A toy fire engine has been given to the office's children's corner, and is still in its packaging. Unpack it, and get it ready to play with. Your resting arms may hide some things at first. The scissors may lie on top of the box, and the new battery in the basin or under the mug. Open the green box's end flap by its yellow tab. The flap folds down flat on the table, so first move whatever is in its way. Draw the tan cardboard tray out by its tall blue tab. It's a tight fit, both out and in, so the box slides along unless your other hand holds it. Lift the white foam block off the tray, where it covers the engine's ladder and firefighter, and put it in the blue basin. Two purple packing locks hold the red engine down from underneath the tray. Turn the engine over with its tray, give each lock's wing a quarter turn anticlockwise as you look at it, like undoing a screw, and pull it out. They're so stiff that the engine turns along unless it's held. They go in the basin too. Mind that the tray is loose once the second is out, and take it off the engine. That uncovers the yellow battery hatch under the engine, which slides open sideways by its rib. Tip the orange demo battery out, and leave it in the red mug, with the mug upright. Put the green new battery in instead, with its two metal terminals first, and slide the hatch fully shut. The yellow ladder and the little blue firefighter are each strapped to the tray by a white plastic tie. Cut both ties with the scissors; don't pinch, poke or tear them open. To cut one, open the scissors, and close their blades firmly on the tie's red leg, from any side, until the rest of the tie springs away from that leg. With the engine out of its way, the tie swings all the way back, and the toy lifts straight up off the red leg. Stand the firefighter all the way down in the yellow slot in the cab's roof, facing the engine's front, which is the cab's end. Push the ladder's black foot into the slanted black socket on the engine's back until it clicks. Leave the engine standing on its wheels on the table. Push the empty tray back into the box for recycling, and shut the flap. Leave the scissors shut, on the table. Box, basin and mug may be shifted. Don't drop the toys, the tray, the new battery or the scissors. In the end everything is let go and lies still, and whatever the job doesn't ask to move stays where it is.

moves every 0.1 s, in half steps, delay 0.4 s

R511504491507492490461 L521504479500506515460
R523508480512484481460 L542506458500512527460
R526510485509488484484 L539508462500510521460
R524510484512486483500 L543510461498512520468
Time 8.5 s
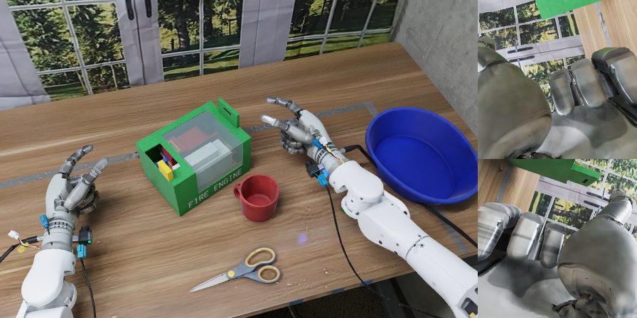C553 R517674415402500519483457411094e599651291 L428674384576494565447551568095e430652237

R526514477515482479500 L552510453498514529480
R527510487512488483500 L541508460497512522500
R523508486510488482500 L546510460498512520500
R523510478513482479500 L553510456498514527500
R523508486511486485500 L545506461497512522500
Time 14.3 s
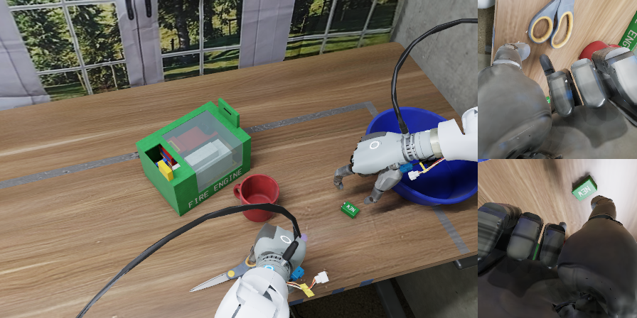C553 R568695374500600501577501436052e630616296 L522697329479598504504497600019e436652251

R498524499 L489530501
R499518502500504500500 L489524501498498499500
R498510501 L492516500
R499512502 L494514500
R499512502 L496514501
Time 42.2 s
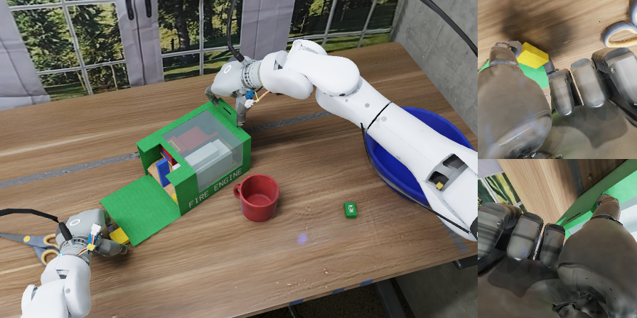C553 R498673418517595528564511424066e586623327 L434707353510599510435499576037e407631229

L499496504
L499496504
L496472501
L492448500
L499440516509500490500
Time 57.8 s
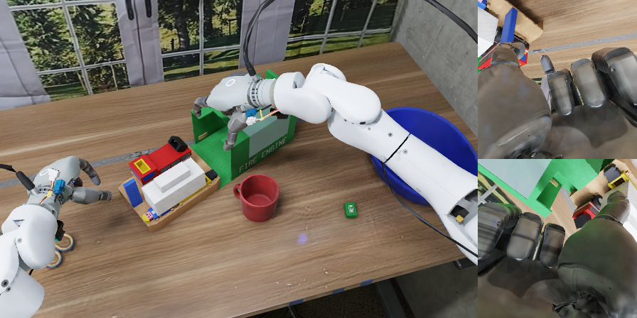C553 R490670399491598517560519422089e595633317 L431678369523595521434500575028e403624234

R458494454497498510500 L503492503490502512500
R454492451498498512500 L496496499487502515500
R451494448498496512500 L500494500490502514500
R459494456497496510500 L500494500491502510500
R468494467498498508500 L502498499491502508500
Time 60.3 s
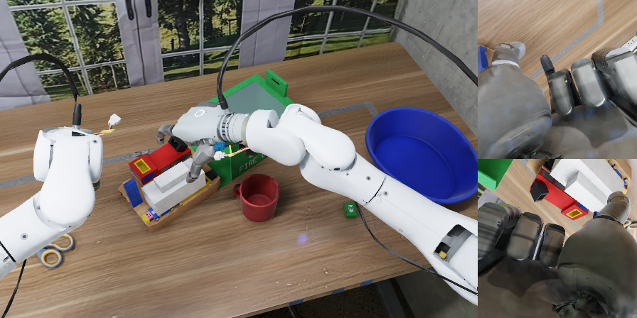C553 R472670380478597513558523422089e591642310 L424671368470593477437499578028e404609267

L499504498
L499504498
L499504498
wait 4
R494528500501502498465
R489548501501502498465
R489556497499500498486
R492548500
R492538500
R494534500
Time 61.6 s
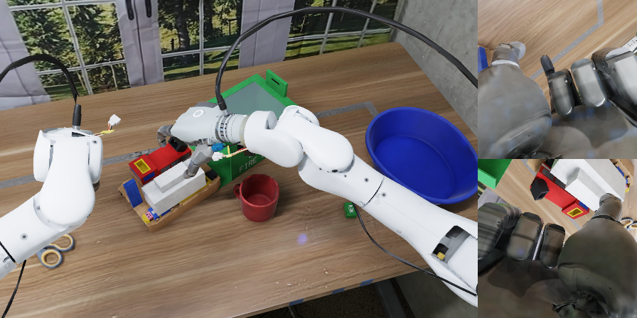C553 R471671380478597514558524422063e590643309 L424671368470593477437499578028e404609267

R496528499501500498500
R498522499
R496520499
R498520501
R498520501
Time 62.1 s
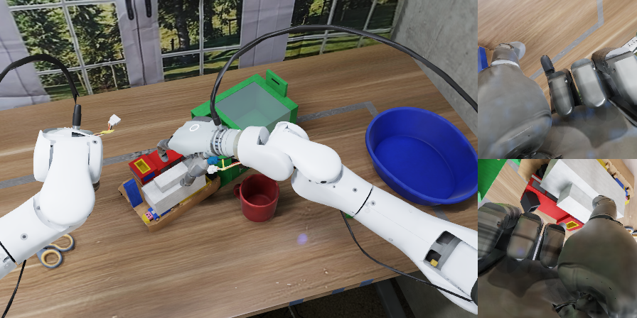C553 R469680380478597513558524422054e588644308 L424671368470593477437499578028e404609267

R498520501
R498514499
R498508499
hold
hold
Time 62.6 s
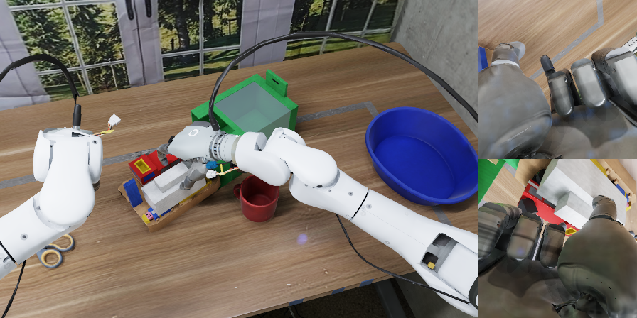C553 R468684380479597514558524422054e587645308 L424671368470593477437499578028e404609267

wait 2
R500500500501500498460
R500500500500500500460
R500500500500500500463
R500500500500500500463
R500500500500500500463
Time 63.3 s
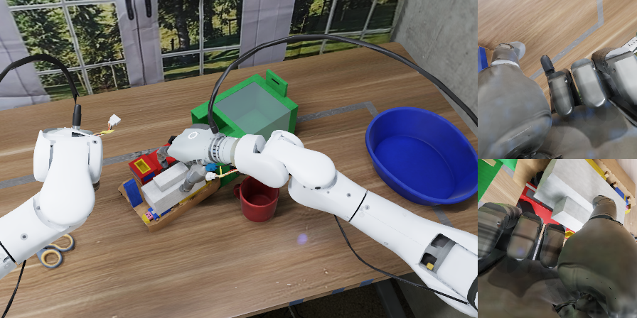C553 R468686380479597513558523422048e587645308 L424671368470593477437499578028e404609267

hold
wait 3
R500470500 L500498500500500500540
R500440500 L500500500500500500540
R507420504 L500500500500500500530
R517420505 L500498500500500500512
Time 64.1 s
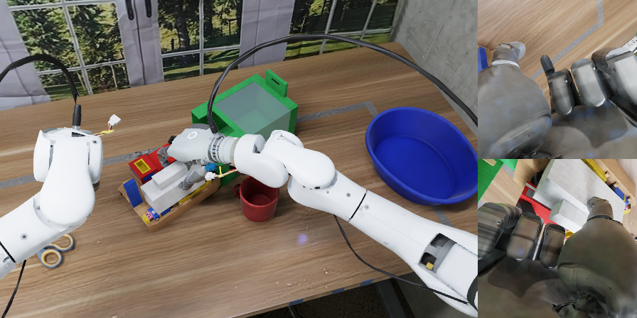C553 R468686380479597514558523422041e587645308 L424671368470593477437499578028e404609267

R543440505 L500498500500500500506e495484503
R560456502 Le494480505
R562474502502504499490 L499494502
R563480498 L503494503
R568482496 L503496503
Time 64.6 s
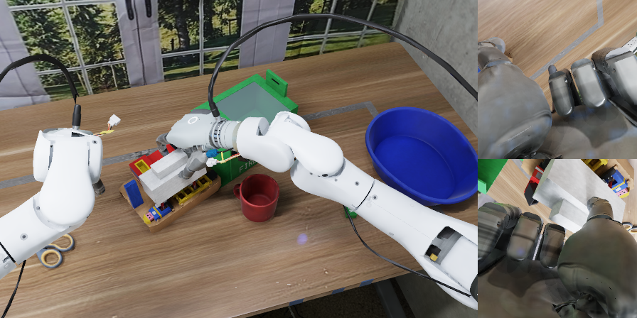C553 R470673379479597513558523422041e589643309 L423672368470592476437500578075e404609267

R577484500 L503496503
R554488500 L503496503
R554486502 L503496503e497484503
R565486499500502500490 L503498503e496482505
R578486505 L501496502
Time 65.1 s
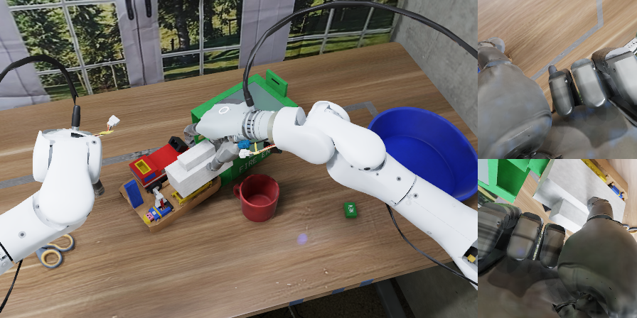C553 R486667379480597514557523421041e601640306 L423672368470592476437499578075e403607267

R554490502
R556490502 L523498520
R565488501502502499490 L544500541
R579488507 L557502553
R556490502 L537502536
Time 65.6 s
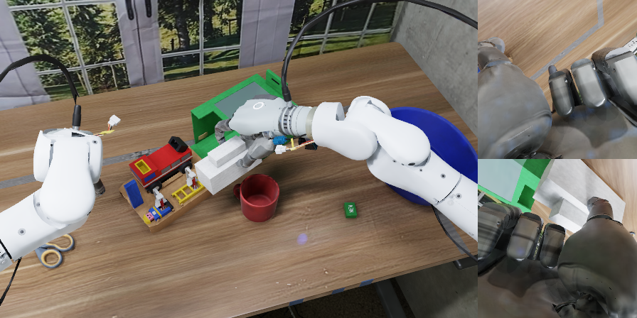C553 R502664380480597514556523421041e614635300 L423672368470592476437499578075e404605270

R557492505 L536502534e529490542
R566492503500502500490 L544504541e537490549
R581494510 L558502551
R558496507e534466479 L539502537
R560496508501504498490e529466480 L538504533
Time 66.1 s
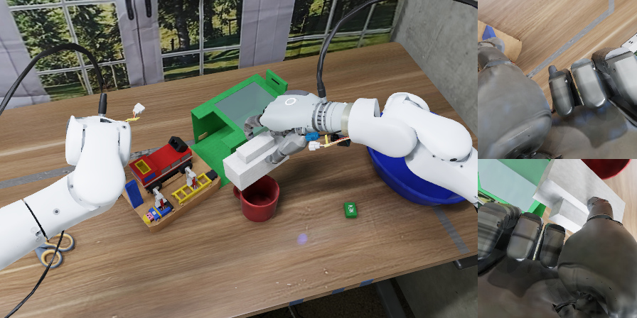C553 R515662379481597515556524421041e622630295 L433673376470593476437500578075e410606278

R569496506 L545506539
R581496510 L561506546
R560498510500504500490 L540504533
R560498510 L538502533
R567498508500504500490 L547502539e555490533
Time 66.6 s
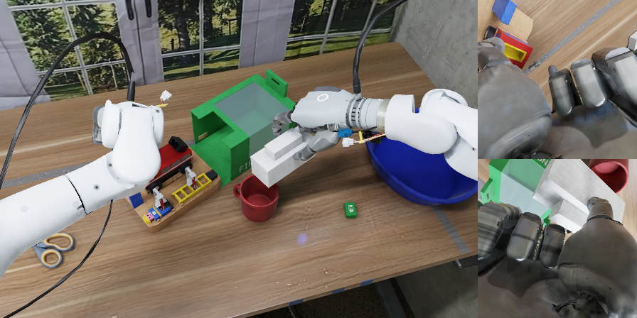C553 R532660380481597515555524420041e631622289 L446674387470593477437499578075e422606289

R579498514 L561502548e570490538
R558498509 L539498537
R559500512501504498490 L512498516
R567500512
R579500516500504500490
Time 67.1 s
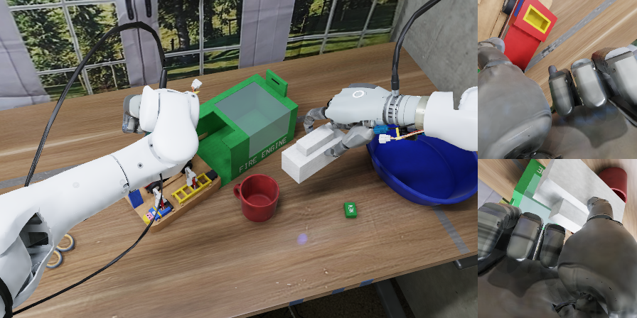C553 R546659382481597516553524419041e635619284 L457675395470593476437500578075e433606297

R557498511
R557500513500506500490
R565502513e500504494
R578506518500506500490
R557504513
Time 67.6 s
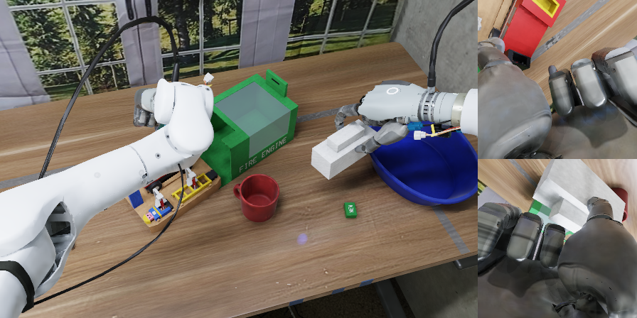C553 R561660385482597516552524418041e637617281 L460675398470592477437499578075e439606300

R554502514502506501490
R563508513500506500490
R578512518500508500490
R556506515
R554506516500506500490
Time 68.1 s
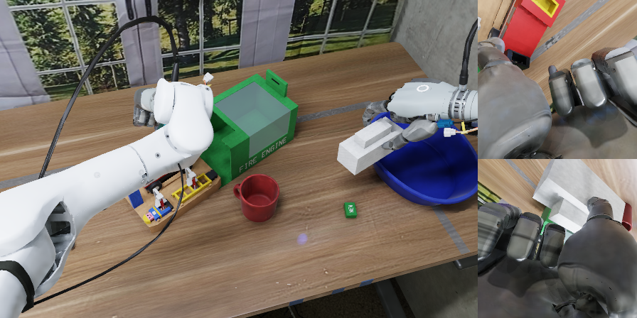C553 R575661388482597517549524416041e637617280 L460675398470592477437499578075e439605300

R562512517500506500490
R574522518498508499490
R552514514500506500490
R550516513500508500490
R556524515499510502490
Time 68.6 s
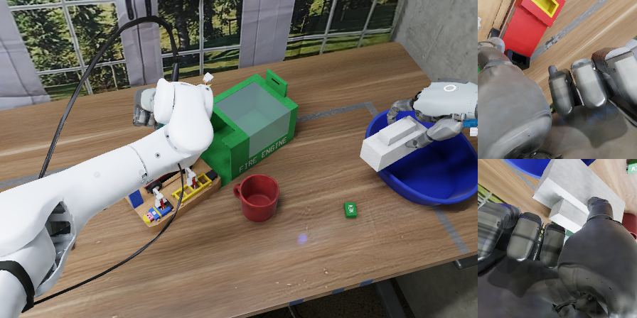C553 R590663391483597518545524414041e637616282 L460675398470592477437499578075e439605300

R568532517499512502490
R547522512499510502490
R541528508499512502490 Le498490501
R545542510499516502490 Le498490501
R556554509498520501490
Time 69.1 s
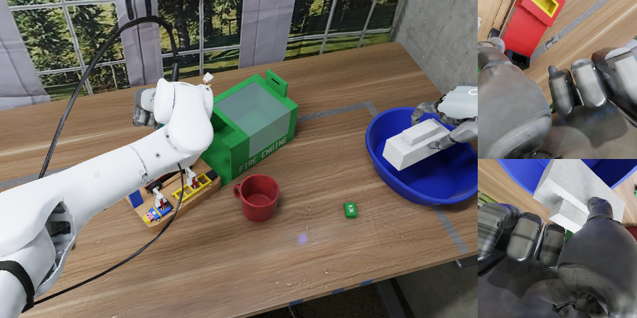C553 R605669394484597519539524411041e636616285 L460675398470592477437499578075e439605300

R538534505499514502490
R522538503500510500490
R512546502500508500490
R509538499
R504532499
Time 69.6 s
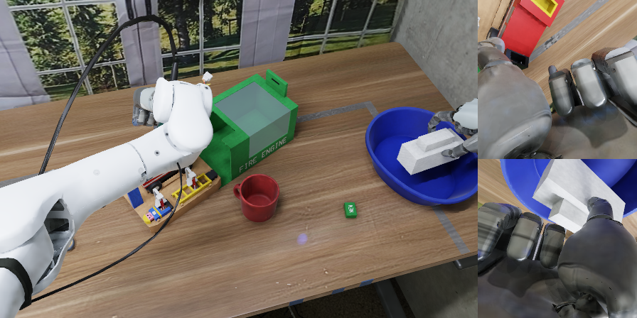C553 R616679396485597520528523407041e634619286 L460675398470592477437499578075e438604300

R501526502
R498532499
R498518499
R499512502
R499512502
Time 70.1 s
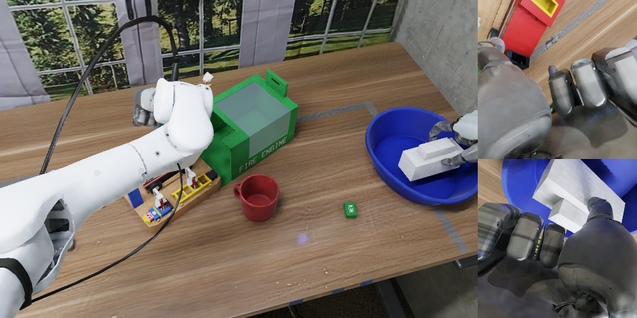C553 R619687397486597520523523406041e633621286 L460675398470592477437499578075e438604300

R500516500
R498516499
R500516500
R500516500
R499510502
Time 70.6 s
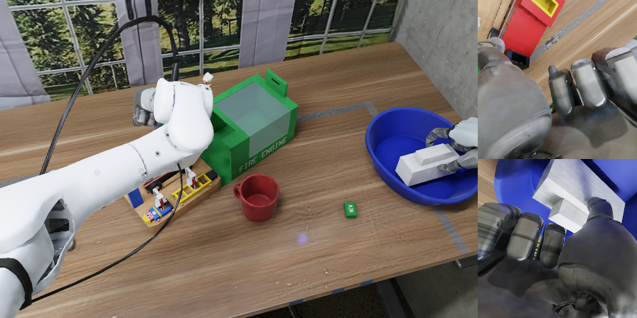C553 R619692397486597520523523406041e631623288 L460675398470592477437499578076e438604300

hold
hold
hold
hold
L492526491
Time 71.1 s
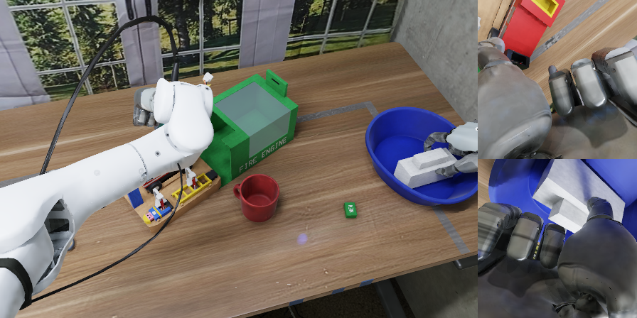C553 R619696397486597520523523406041e630624289 L460675398470592477437499578076e438604300

L484544483501498498500
L480552475
L483544480498496499500
L489536488
L488532490
L488526490
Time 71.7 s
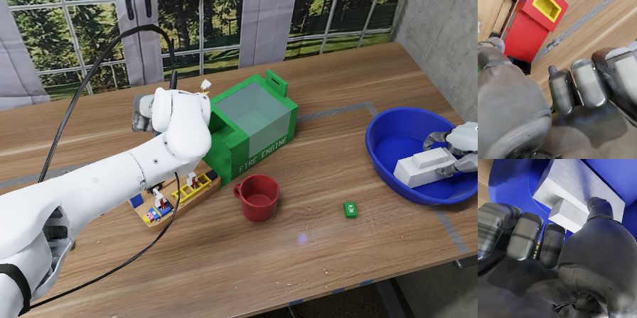C553 R619696397486597520523523406041e630624290 L459679397470593477437499578076e437607299

L488520492
L489518495
L491518495
L491518495e499522489
L489518495e499522489
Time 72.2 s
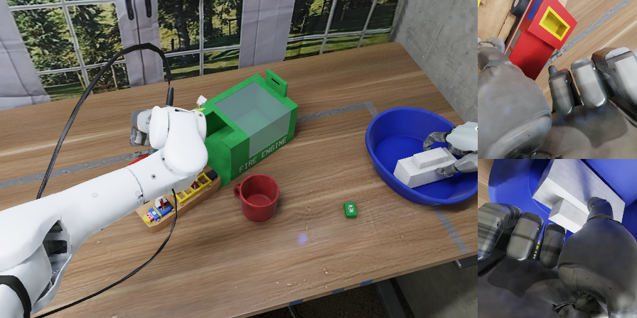C553 R619696397486597520523523406041e630624290 L457686394471593477436499577076e436611297

L492518491
L493510496
L494502500
L496500501
L496500501
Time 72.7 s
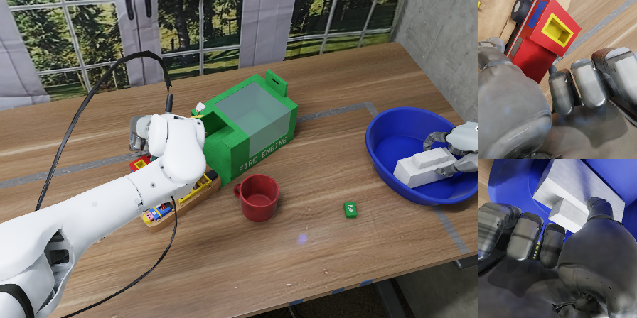C553 R619696397486597520523523406041e630624290 L456690393471593477436499577076e436614295

L496500501
L496502501
L496502501
L496500499
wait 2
L496502501501498498460
L496502501501498498460
L496502499500498500460
L496502499500498500460
L498502499500500500460
L498502499500500500460
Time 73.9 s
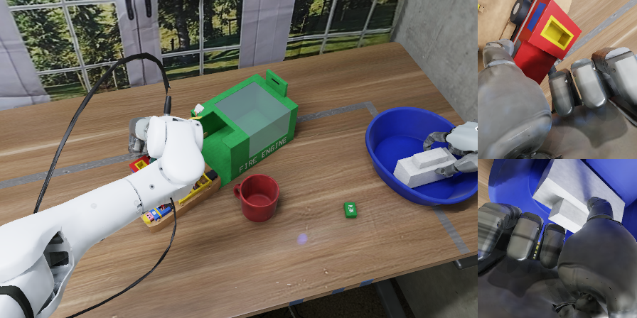C553 R619696397486597520523523406041e630624290 L455690393471593477436499577053e436615295

hold
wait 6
R500500500500500500523 L494480494
R500500500500500500523 L488458490
R500500500500500500520 L488442486507502492490
L491434489517504486490
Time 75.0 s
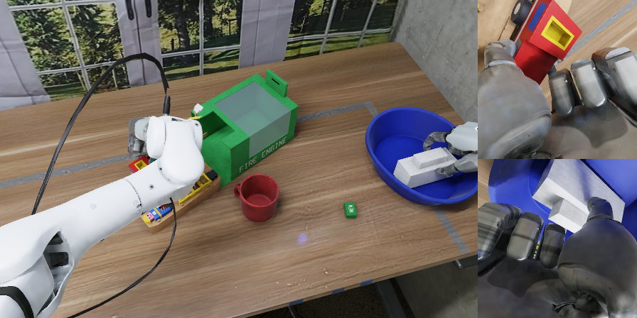C553 R619696397486597520523523406041e630624290 L455690393472593477435499576051e435615294

R504474493 L494440479522504475490
R508446488 L500450471524506470490
R497432482497502503500 L501456469522506469490
R480436477490502505500 L500458473521508471490
R478456477490500505500 L503464482517506478490e465528431
